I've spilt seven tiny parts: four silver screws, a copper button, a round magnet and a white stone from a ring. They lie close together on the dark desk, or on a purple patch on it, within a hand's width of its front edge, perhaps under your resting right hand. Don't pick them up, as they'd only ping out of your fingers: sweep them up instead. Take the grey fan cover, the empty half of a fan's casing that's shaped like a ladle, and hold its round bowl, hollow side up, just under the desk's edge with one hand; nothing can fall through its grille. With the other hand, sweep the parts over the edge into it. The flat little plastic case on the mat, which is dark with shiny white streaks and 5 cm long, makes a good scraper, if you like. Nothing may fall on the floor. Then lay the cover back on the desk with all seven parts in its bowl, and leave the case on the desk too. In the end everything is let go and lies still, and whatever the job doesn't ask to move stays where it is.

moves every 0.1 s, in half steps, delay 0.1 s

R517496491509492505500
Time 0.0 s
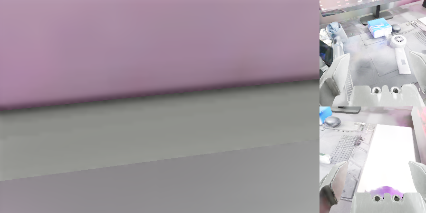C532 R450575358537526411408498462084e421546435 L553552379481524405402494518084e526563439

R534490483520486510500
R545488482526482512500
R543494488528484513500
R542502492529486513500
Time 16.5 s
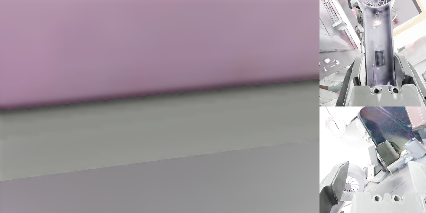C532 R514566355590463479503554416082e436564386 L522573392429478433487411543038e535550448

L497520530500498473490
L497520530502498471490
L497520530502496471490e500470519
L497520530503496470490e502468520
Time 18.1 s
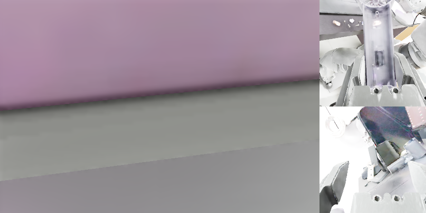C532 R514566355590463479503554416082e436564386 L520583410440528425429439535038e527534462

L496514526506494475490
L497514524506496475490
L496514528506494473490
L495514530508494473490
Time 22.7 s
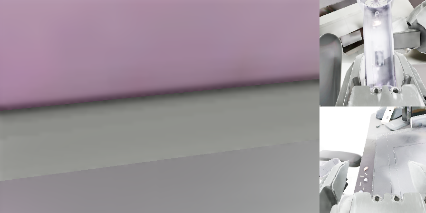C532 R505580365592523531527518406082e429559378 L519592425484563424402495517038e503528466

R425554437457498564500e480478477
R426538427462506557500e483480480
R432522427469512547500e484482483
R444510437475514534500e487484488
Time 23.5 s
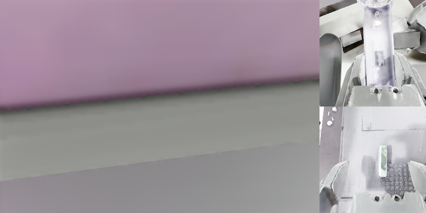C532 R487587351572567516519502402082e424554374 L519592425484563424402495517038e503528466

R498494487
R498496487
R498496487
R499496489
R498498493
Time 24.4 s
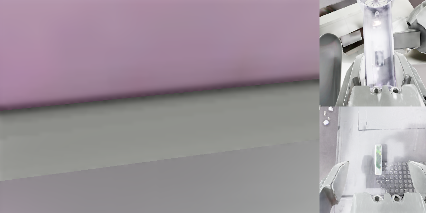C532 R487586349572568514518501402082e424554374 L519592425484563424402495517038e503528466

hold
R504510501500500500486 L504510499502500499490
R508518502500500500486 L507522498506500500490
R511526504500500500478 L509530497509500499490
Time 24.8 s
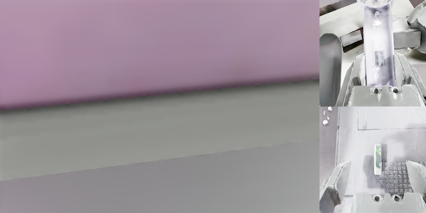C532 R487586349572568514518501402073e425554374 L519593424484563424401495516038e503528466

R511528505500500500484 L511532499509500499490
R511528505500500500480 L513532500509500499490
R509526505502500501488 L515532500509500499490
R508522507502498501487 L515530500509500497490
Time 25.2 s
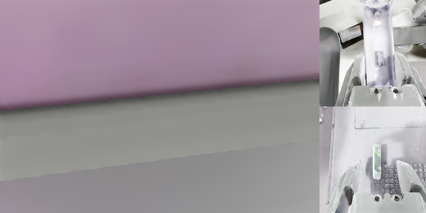C532 R489590349573568513518500402047e426555374 L520598424485567427401495516038e504531466

R506520506502498501492 L515530498509502497490
R506514506500498500492 L513530498509502497490
R506510506 L513532498509500499490
R505506506 L513530498509500499490
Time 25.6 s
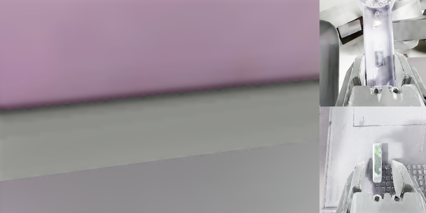C532 R490593349572568514518500402034e427556375 L522604424485571431401495516038e506535465

R504504507 L513528498507500498490
R504502507502500501466 L511522491507502498490
R504502507500500500466 L508518486
R504502507500500500481 L505508476
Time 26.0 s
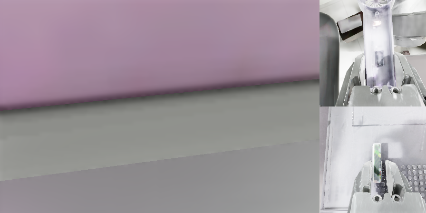C532 R490593349572568513518500402010e427556375 L524609423486574435401495515038e507538464

R503500505501498498490 L503502470
R501500502502500499490 L500498466
R501500502502500499490 L500498466
L495496467
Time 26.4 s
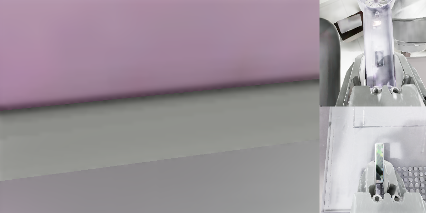C532 R490593350572568513518500402010e428556375 L524609419486575435401494515038e507539464

L492496470
R500494500 L489496474
R500486500 L486496477
R500482500 L487496481
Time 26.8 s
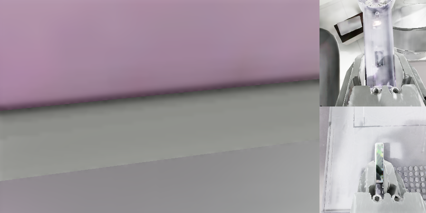C532 R490593350572568513518501402010e427556375 L523609415486575435401495515038e506539464

R502476501 L488496486
R501478498 L487496488
R501478498 L487496488
R501480496 L487496488
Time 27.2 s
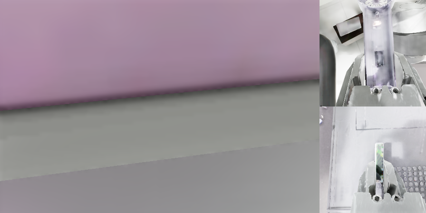C532 R490591350572568514518501402010e427556374 L521608414486575435401495515038e505539464

R501482496 L491498489
R501484496 L491498489
R501486498 L489496488
R501484498 L487496488
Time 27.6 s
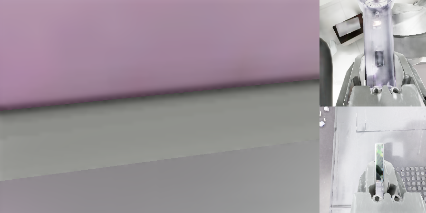C532 R490589350572568514518501402010e427555374 L519608413486575435401495515038e504539464

R501484498 L486496490
R501484496 L488496490
R501488496 L488496490
R501492496 L489496488
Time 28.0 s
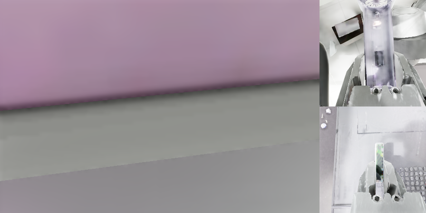C532 R490587350572568514518501402010e427555374 L517608413486575435401495515038e503538464

R501494496 L487496488
R501494496 L487496488e485504495
R501494496 L487496488
R501496498 L492496491
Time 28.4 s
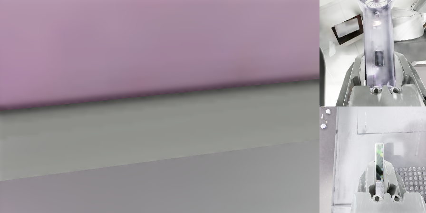C532 R490587350572568514518501402010e427555373 L515608412487575435401494514038e501538463

L500496494
L500496494
L500496494
L500496494
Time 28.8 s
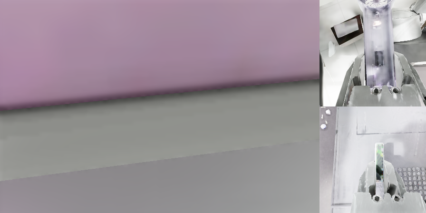C532 R490587350572568514518501402010e427555373 L515608412486575435401495515038e500538463

L502498494
L501498496
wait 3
R504498501e501500498
R515496507499498498490e504498495
R529494515497496495490e509498492
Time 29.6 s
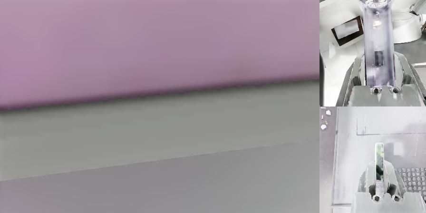C532 R490586350573567514518500402010e427554373 L515607411486574435401495515038e500538463

R542494525499494491490e512496489
R552494535499494489490e517496486
R559494545500494487490e520494483
R561494554502494488490e524494482
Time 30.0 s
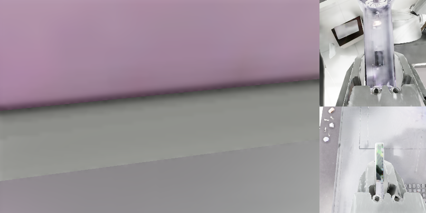C532 R499585354576563514521496402010e430553370 L515607411486574435401495515038e500538463

R559496560503494490490e525492480
R552502564504494495490e527490481
R541508565e527488481
R531516564e526488483
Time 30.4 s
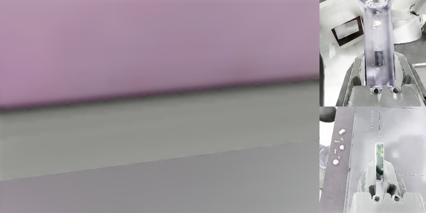C532 R507584361579560516524494403010e433551367 L515607411486574435401495515038e500538463

R519520560503500505490e526488485
R512524556501500509490e526488485
R503526551501500511490e523488486
R494528540500502513490e520490489
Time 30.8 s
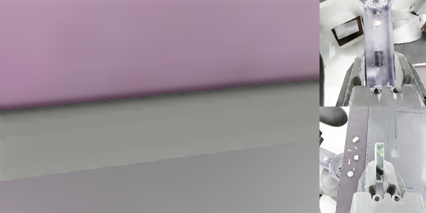C532 R511587371576563516524495403010e438548363 L515607411486574435401495515038e500538463

R489526534500502513490e515492492
R492520525499502510490e514494494
R495514517498500506490e509496497
R497510510e504500499
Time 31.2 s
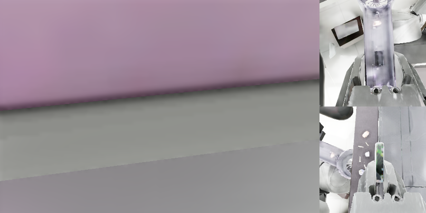C532 R510590375573567514523495403010e440547362 L515607411486574435401495515038e500538463

R500502506
hold
hold
hold
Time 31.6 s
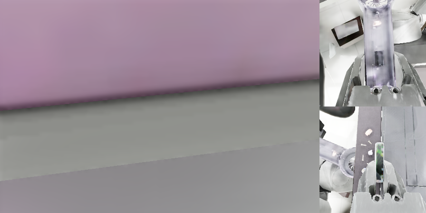C532 R509590376572567514524495403010e440547362 L515607411486574435401495515038e500538463

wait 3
R502508501
R502516501
R502520499
R501522498
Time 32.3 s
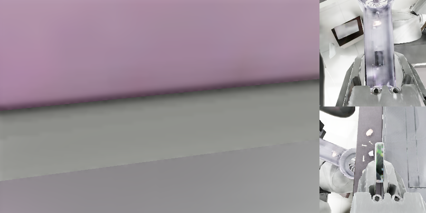C532 R510592376572568514524495403010e441547362 L515607411486574435401495515038e500538463

R501518498
R501516498
R500512500
R499510502
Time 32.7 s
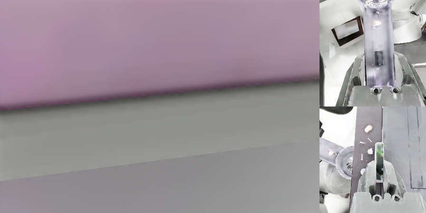C532 R510594376572568514523495403010e441548363 L515607411486574435401495515038e500538463

R497506510500498500490
R497506516501494502490
R495506524501492502490
R491506531501488502490
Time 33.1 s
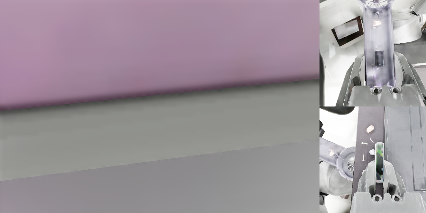C532 R510595377573567515525495403010e441549363 L515607411486574435401495515038e500538463

R490504533499488502490
R489504534499488502490
R491504531499488502490
R491504529499490502490
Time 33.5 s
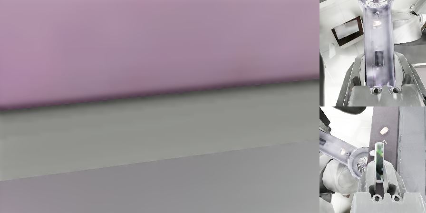C532 R509595382571567520531495405010e442549363 L515607411486574435401495515038e500538463

R492504525499492502490
R492504520501492502490
R494498513
R496492507
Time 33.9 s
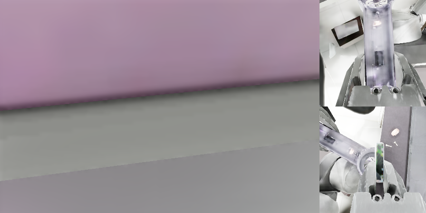C532 R509595385570568523535496406010e442549363 L515607411486574435401495515038e500538463

R497482503
R501470498
R501476496
R501488498
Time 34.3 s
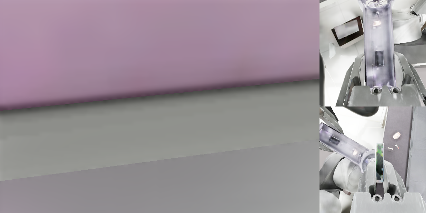C532 R509592386569568524537496407010e442548363 L515607411486574435401495515038e500538463

hold
hold
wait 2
R509498492500504500490 L506502502
R519500487500506500490 L510502503
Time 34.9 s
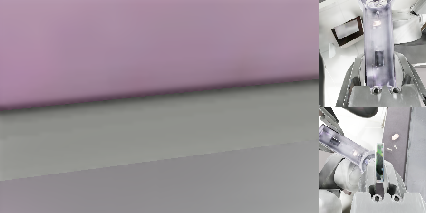C532 R509591386570568524536496407010e443548362 L515608411486574435401495516038e501539463

R525502480498510499490 L517502505
R527502479500510500490 L523500507
R527502479500510500490 L527500506
R528502477499510502490 L529502507
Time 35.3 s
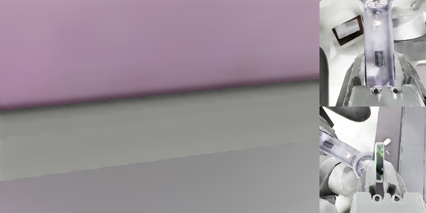C532 R513591383571567520531496405010e446548363 L518608412485575435402495517038e503539463

R527502479499510502490 L527502506
R528502477499510502490 L527502508
R525502478500510500490 L525500508
R525502478500510500490 L525500508
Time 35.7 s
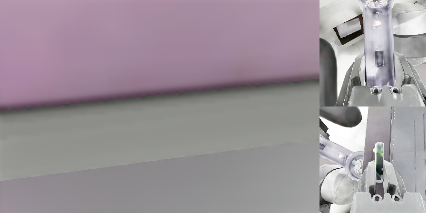C532 R517591380571568517527496404010e449548363 L522609413485575435402495517038e505540463

R517506484500506500490 L517500505
R513508491 L511498504
R506514494 L506498502
R504518499 L504498499
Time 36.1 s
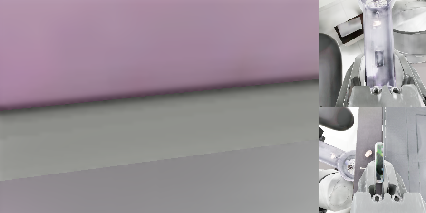C532 R520592378572568515524496403010e451549364 L524609414485575435402495517038e507540463

R502518499 L504498499
R502518501 L504498501
R501514502 L504498501
R501512504
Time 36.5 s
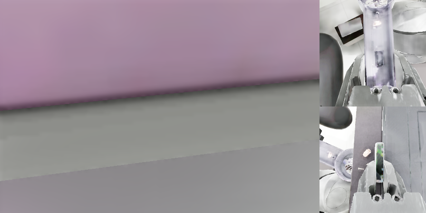C532 R520595378572568515523496403010e451549365 L524608414486574435401495516038e507540463

R499506510
R495506515498494501490
R492506525499490502490
R491506531499488502490
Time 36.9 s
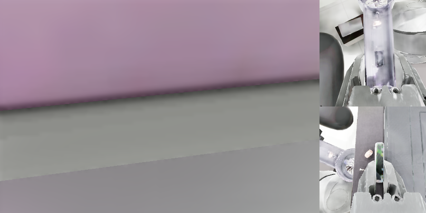C532 R520595379573567515524496403010e451550365 L525608414486574435401495516038e507540463

R493506523499492502490
R493506523499492502490
R493506523499492502490
R492506525499490502490
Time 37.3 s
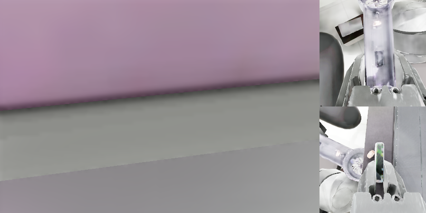C532 R519595383572567518529495404010e451550365 L525608414486574435401495516038e507540463

R493506523499492502490
R493506523499492502490
R494506521499492502490
R495506517499494502490
